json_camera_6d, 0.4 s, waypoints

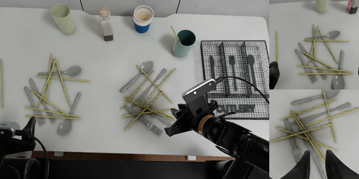R 129 60 691, -36 -20 91, 86 -45 24, 19. L -309 79 579, 0 -59 81, 100 5 4, 100. Camera 845, 2 -33 -94
{"right": {"position": [0.129, 0.060, 0.691], "rotation": [-0.365, -0.868, -0.337, 0.858, -0.455, 0.241], "gripper": 0.019}, "left": {"position": [-0.309, 0.079, 0.579], "rotation": [0.066, -0.804, -0.591, 0.998, 0.052, 0.041], "gripper": 0.100}}

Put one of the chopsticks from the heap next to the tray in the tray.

{"right": {"position": [0.110, 0.048, 0.730], "rotation": [-0.004, -0.997, -0.083, 0.987, -0.018, 0.160], "gripper": 0.017}, "left": {"position": [-0.309, 0.079, 0.579], "rotation": [0.066, -0.804, -0.591, 0.998, 0.052, 0.041], "gripper": 0.100}}
